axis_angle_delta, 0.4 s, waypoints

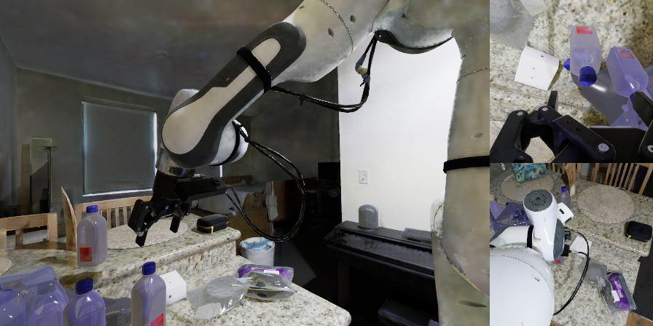R 522 223 249, 34 11 -93, -31 95 0, 87. Camera 41 400 417, 72 -70 1, -70 -72 -2

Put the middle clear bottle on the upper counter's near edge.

position: 1.1 0.5 -2.2; rotation: -0.31 0.95 0.00 2.2
